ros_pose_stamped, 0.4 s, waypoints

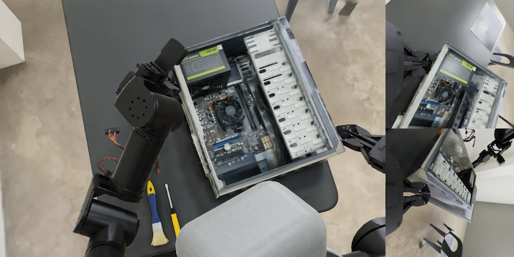R 291 -396 144, 70 42 -58, 52 -85 1, 0. L 526 10 128, 25 -38 -89, -85 -52 -1, 0. Camera 150 50 1141, 23 -6 -97, -24 -97 0
right_pose: {position: {x: 0.2906, y: -0.3964, z: 0.1435}, orientation: {x: -0.855, y: -0.243, z: -0.443, w: 0.119}}
right_gripper: {position: 0.0000}
left_pose: {position: {x: 0.5263, y: 0.0102, z: 0.1280}, orientation: {x: 0.848, y: -0.477, z: 0.205, w: 0.107}}
left_gripper: {position: 0.0000}

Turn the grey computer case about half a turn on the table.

right_pose: {position: {x: 0.2396, y: -0.3544, z: 0.1422}, orientation: {x: -0.864, y: -0.255, z: -0.417, w: 0.123}}
right_gripper: {position: 0.0002}
left_pose: {position: {x: 0.5588, y: -0.0300, z: 0.1350}, orientation: {x: 0.841, y: -0.457, z: 0.255, w: 0.138}}
